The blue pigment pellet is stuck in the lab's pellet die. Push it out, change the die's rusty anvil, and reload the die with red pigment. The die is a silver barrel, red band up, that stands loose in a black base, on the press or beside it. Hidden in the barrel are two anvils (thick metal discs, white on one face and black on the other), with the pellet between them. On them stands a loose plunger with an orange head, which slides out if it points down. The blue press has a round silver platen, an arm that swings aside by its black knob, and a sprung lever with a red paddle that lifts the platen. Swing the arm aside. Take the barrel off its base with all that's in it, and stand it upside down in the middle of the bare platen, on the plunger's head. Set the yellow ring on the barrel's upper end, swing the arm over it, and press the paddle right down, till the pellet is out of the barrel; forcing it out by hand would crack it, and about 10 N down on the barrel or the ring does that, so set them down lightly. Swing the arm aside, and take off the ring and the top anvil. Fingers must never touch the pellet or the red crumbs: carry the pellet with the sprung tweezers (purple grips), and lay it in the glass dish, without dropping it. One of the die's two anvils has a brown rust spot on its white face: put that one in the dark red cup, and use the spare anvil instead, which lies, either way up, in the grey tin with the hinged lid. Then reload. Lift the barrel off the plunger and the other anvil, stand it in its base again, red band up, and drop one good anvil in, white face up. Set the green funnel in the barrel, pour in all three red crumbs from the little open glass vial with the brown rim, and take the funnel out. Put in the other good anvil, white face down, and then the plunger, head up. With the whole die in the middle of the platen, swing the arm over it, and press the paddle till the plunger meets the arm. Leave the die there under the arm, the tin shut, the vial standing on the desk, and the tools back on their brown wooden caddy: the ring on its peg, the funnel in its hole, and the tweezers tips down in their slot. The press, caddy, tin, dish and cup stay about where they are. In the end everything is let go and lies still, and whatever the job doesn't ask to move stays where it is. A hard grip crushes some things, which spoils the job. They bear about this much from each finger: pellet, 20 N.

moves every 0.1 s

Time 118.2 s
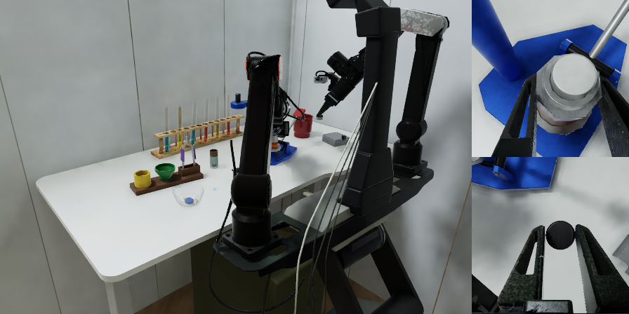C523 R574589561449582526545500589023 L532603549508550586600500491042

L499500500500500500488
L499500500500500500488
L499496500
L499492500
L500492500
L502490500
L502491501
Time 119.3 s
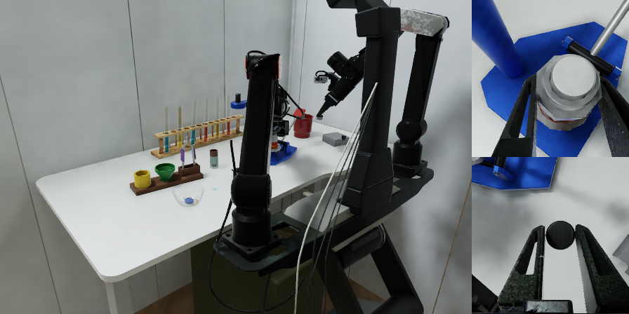C523 R574589561449582526545500589023 L531602548507552585600501491042

L501492502
L501493502
L501495501
L501498501
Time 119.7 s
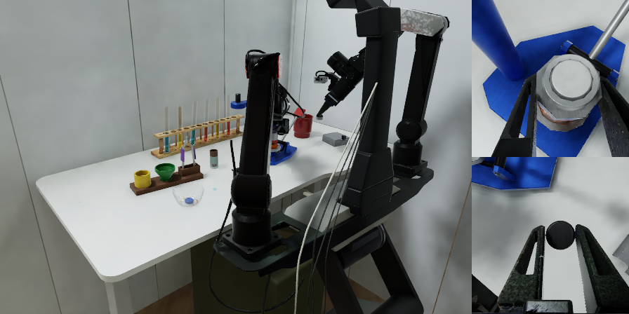C523 R574589561449582526545500589023 L531601548507551586600501491042

hold
hold
hold
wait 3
R500500513498503497500 L500497500
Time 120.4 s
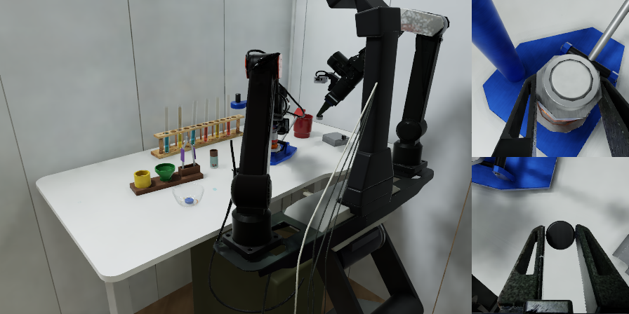C523 R574589561450582526546500589023 L531600548508551586600501491042

R500500526496507493500 L500493500
R499501537494509492500 L500489500
R499502540494510492500 L500486500
R500502539494510492500 L500486500
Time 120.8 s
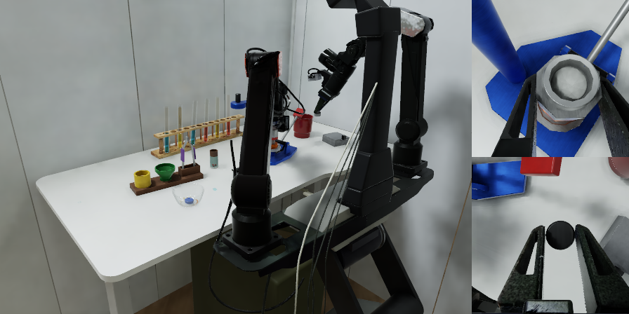C523 R574589573461589524555501584023 L531598548508551586600501491042

R499502538494510492500 L500486500
R498503540494510493500 L500485500
R498504535495508494500 L499486500
R497505535495509493500 L499485500
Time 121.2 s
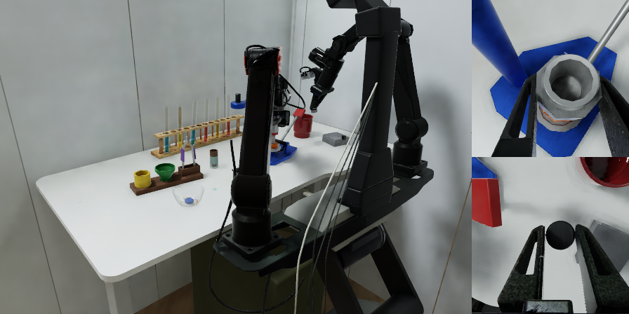C523 R574590587473594521565502576023 L531593549508551586600501491042

R496506537495509493500 L500484500
R496506530497507495500 L500486500
R497507528497507495500 L499485499
R496506531496508495500 L499484499
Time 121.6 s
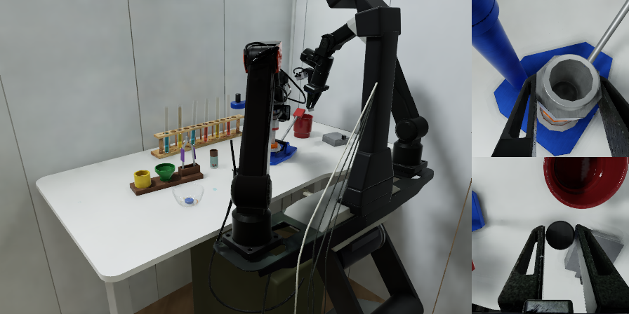C523 R572592598482597518572501569023 L532589549508551586600501491042

R495506531497507496500 L499481500
R497508523497505496500 L499478500
R499505512498503498500 L499476500501500498490
R500502506 L500475499500499497490
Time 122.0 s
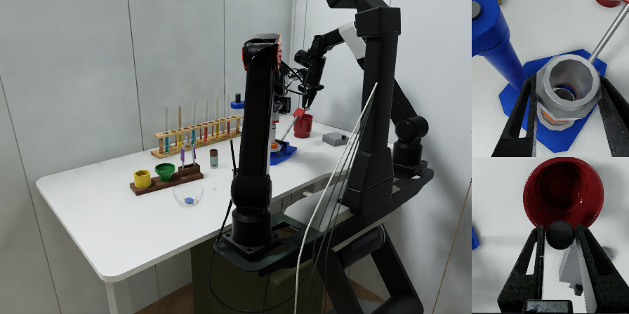C523 R571594605487598516576500565023 L532582549508551586600500491042

R501501501 L498478499498498494490
L497481499497497490490
L496488499495496486490
L496493498494495484490
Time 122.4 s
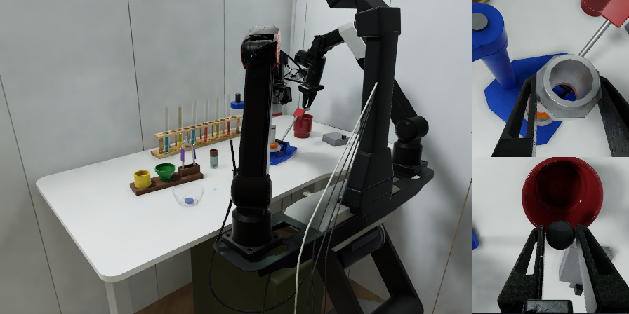C523 R571594606487598516576500565023 L533576548514554583598483495042

L495496496493495484490
L495497494493496484490
L495497493493496484490
L494496492492496483490
